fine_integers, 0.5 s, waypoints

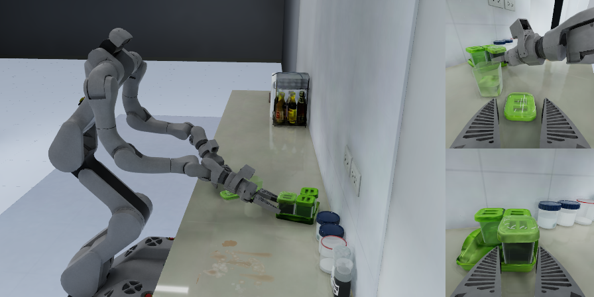R 700 -215 42, 91 -23 -35, -24 -97 1, 73. L 463 -26 45, 51 -76 -40, -83 -55 0, 91. Camera 643 -1827 873, -10 93 -34, 99 11 0
69966,-21475,4220,24460,-2924,17007,7331,46348,-2567,4545,20017,-10751,13064,9084

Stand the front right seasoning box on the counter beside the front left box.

70307,-21420,4612,24381,-3002,17120,2128,46350,-2571,4540,20021,-10762,13068,9292
